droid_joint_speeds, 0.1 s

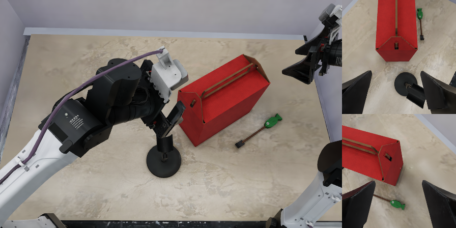R joints -24 117 129 -83 -62 -62, 443 -340 282, 49 75 -45, 81 -58 -9, 86. L joints -43 84 88 -35 12 6, 291 -2 304, 48 -73 -49, -84 -55 0, 85. Camera 13 10 862, 41 -3 -91, 0 -100 3

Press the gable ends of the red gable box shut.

[-0.02, 0.02, 0.00, 0.04, -0.01, 0.01, 0.00, 0.00, 0.00, 0.00, 0.00, 0.00, 0.00, 0.00]
